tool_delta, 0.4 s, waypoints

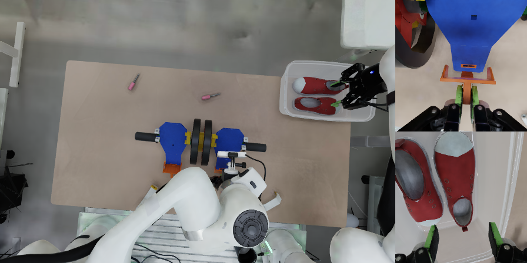R 477 684 160, -24 96 -15, -12 -18 -98, 67. L 94 710 -130, 1 100 8, 100 -1 -8, 9. Camera 819, 0 100 5, 100 0 0

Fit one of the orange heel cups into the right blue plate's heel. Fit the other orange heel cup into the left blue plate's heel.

R507493500502501498499 L499502504500499501491
